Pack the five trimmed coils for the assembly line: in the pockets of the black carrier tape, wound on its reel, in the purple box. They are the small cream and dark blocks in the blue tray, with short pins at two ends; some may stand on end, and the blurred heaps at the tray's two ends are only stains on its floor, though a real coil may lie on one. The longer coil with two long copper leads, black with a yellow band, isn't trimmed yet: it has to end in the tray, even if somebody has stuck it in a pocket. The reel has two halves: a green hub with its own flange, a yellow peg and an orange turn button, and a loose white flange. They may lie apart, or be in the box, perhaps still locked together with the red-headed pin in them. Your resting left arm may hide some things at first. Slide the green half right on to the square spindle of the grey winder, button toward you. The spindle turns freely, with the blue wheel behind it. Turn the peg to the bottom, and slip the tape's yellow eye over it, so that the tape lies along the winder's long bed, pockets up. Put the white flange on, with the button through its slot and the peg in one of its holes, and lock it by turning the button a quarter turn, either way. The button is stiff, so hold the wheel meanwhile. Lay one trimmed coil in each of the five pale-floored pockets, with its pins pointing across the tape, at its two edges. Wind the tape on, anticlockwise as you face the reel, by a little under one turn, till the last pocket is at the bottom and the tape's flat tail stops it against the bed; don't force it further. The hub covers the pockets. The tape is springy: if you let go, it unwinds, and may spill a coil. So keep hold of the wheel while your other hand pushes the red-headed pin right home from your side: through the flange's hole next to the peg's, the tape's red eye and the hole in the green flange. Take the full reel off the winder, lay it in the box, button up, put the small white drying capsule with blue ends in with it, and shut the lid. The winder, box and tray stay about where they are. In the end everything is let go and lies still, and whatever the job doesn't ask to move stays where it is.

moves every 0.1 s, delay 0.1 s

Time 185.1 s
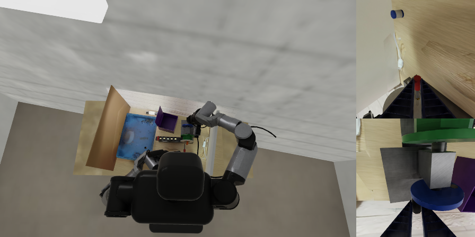C573 R522822338483599500401483505017e575718293 L510827287570569518430571504012e412777227

R493483500500500501490
R490484500500500502490
R486487500500500503490
R484490500500500504490
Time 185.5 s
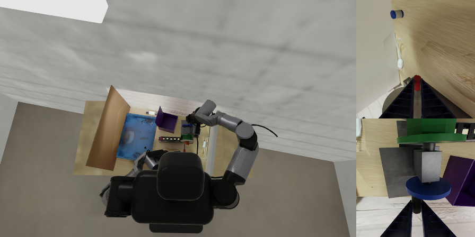C573 R520816339482598500402482505017e575716293 L510827287570569518430571504012e412777227

R486493500500500504490
R483495500500500504490
R480497500500500505490
R481499500501500504490
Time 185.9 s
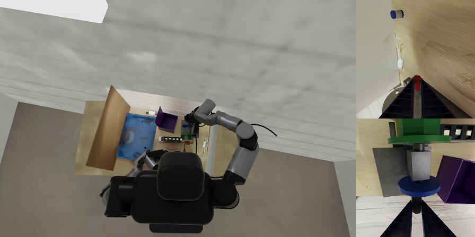C573 R515814339478598500403478505017e575716293 L510827287570569518430571504012e412777227

R484504500501500504490
R486506500500500503490
R489506500
R491509500500500502490
